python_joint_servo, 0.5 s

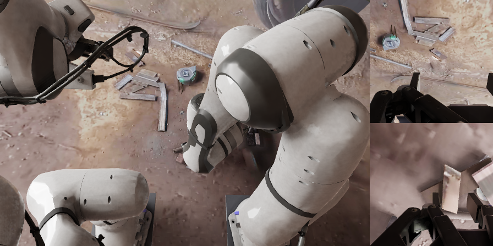R joints 34 13 1 -167 -8 181 15, 253 -27 31, 0 1 -100, -44 90 1, 43. L joints 2 -64 8 -161 3 125 7, 343 269 443, 47 -1 -88, 3 100 0, 89. Camera -114 -2 969, 45 3 -89, 3 -100 -2
right.servo_j([0.586, 0.232, 0.020, -2.923, -0.140, 3.156, 0.268])
right.gripper.move(0.043)
left.servo_j([0.039, -1.117, 0.136, -2.813, 0.056, 2.185, 0.119])
left.gripper.move(0.089)

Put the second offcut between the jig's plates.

right.servo_j([0.640, 0.293, -0.024, -2.903, -0.133, 3.195, 0.278])
